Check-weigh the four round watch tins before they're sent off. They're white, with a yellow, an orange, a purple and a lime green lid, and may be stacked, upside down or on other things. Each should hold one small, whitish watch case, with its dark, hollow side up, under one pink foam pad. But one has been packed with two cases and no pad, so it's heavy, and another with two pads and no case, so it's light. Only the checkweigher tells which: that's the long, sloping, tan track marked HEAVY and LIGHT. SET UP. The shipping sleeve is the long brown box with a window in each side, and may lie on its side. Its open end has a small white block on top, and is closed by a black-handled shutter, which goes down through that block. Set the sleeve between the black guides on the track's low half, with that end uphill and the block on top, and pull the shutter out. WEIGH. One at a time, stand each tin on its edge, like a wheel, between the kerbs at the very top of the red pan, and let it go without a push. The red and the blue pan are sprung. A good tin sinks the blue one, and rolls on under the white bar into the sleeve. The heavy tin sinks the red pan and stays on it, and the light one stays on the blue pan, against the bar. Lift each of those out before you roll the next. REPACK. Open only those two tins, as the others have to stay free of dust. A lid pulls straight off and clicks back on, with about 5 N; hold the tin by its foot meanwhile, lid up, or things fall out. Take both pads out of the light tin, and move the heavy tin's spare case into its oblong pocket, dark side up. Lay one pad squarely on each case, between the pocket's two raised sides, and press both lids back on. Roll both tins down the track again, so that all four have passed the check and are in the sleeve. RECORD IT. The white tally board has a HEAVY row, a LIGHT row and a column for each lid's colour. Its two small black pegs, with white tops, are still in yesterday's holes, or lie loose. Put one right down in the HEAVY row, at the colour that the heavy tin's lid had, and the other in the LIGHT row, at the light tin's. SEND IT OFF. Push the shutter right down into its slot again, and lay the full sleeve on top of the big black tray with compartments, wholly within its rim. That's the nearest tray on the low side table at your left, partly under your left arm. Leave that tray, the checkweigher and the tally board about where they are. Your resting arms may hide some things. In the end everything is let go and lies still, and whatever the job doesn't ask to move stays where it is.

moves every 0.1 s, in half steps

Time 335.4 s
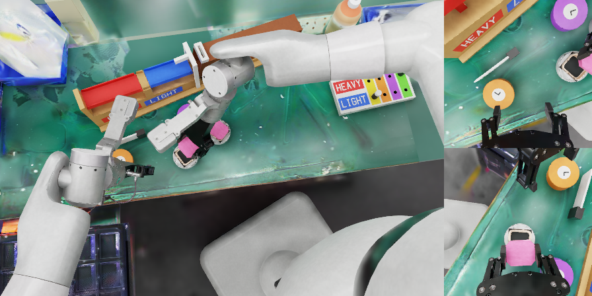C577 R474723298465588468433499574043e575644321 L442722287504597526598500481070e426636197

R493512488498504499490
R492512487
R491512492499504502490
R493510493e499518494
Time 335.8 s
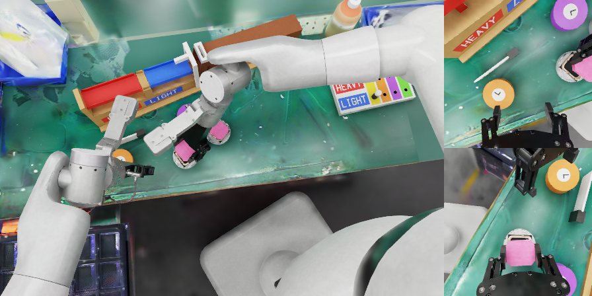C577 R472724297463588469434499576043e574645320 L442722287504597526598500481070e426636197

R499508494
R502504494
R502502497
hold
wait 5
